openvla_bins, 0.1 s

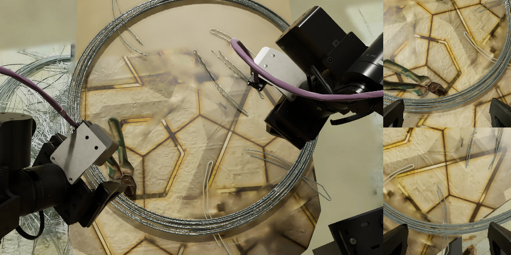R 146 -23 714, -27 18 95, 57 -76 31, 64. L -135 68 687, 53 -9 84, 67 65 -36, 71. Camera 852, -8 -33 -94

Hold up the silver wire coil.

125 131 134 125 134 122 162 128 132 133 130 131 142 187
